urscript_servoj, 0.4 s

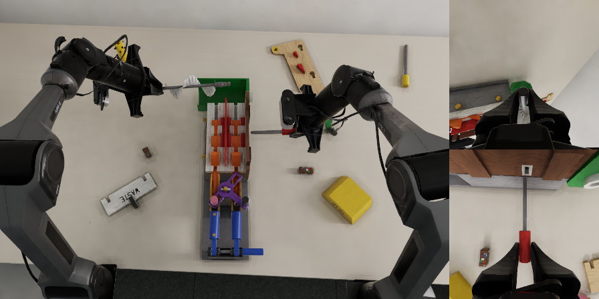R joints 13 114 -80 25 57 -94, 370 -132 70, -1 33 -94, 100 6 1, 15. L joints -1 112 -83 -37 55 -73, 435 203 130, 26 -48 -84, 97 12 23, 12. Camera -3 12 840, 38 3 -93, 5 -100 -1
servoj([0.2298, 1.9965, -1.3938, 0.4342, 0.9878, -1.6492]) # right
rq_move(214) # right
servoj([-0.0214, 1.9557, -1.4446, -0.6405, 0.9658, -1.2717]) # left
rq_move(222) # left

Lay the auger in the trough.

servoj([0.2298, 1.9965, -1.3970, 0.4329, 0.9911, -1.6468]) # right
rq_move(255) # right
servoj([-0.0836, 2.0065, -1.5212, -0.6425, 0.9658, -1.2631]) # left
rq_move(255) # left
